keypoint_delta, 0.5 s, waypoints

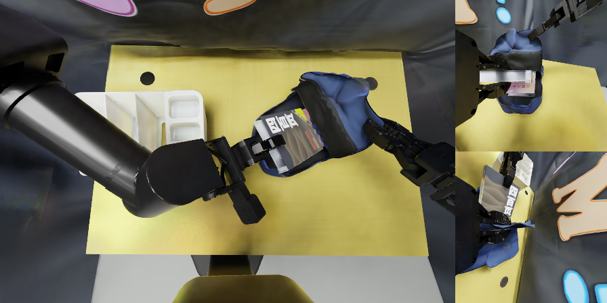R 348 428 132, -42 49 76, 90 15 40, 10. L 135 496 97, 72 61 34, -55 79 -26, 28. Camera 700, 2 99 15, 100 -2 0

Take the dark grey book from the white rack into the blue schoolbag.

R500500500506501503494499498 L495546497524471512508475505
